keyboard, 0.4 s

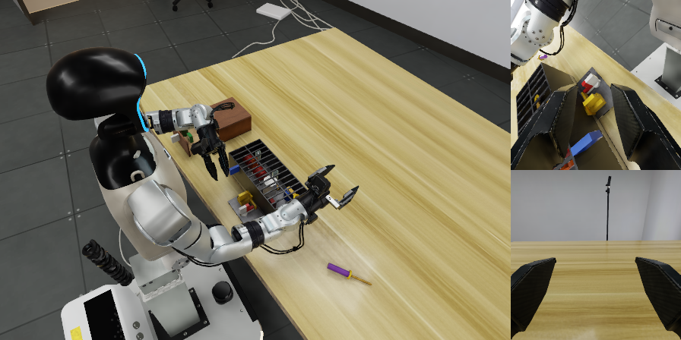R 220 640 520, 80 -17 58, 59 2 -81, 78. L -91 678 561, 32 53 -79, -83 56 4, 30. Camera 790, 0 76 65, 100 0 0

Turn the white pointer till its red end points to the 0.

L> d31 f12 s27 i24 e18 j2
